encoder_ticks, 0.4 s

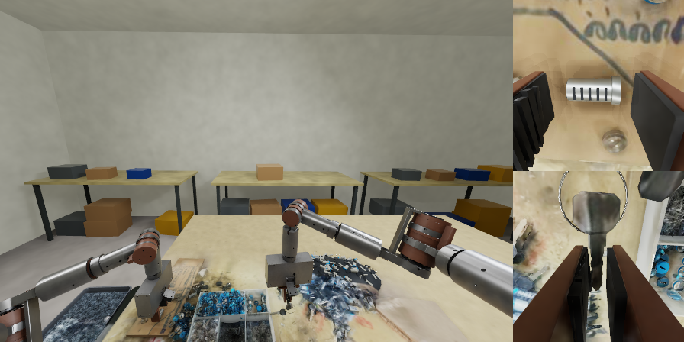R joints -7 81 22 -60 74 103 -127, 607 -107 106, 0 1 -100, -13 99 1, 9. L joints -136 -59 142 -102 -56 105 21, 616 329 32, 1 0 -100, -100 -5 -1, 43. Torso joints 515. Base. Camera 126 -2 634, 98 0 -21, 0 -100 1
1967,2971,2302,1361,2890,3218,603,9,496,1376,3669,882,1415,3240,2289,43,515,0,0,2048

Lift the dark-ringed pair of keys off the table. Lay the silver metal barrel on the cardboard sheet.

1970,2976,2301,1371,2890,3216,571,3,496,1376,3669,882,1415,3240,2289,43,515,0,0,2048
